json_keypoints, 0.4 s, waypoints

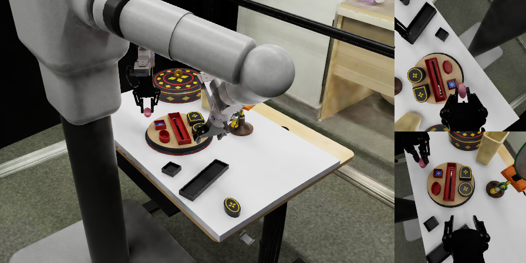R 301 -142 79, 18 50 -85, 94 -35 0, 60. L 235 96 92, -20 -27 -94, -82 58 1, 25. Camera -359 -932 783, 51 66 -55, 79 -61 0
{"right": {"points": [279.3, -201.1, 180.4, 263.8, -127.8, 78.6, 338.5, -155.3, 78.5]}, "left": {"points": [258.7, 128.8, 205.4, 216.5, 109.3, 92.5, 252.9, 83.6, 92.1]}}

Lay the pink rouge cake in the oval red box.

{"right": {"points": [243.1, -291.6, 172.0, 230.1, -211.6, 75.1, 303.8, -238.4, 74.9]}, "left": {"points": [256.0, 78.6, 202.3, 227.7, 47.8, 89.4, 245.3, 38.2, 89.4]}}
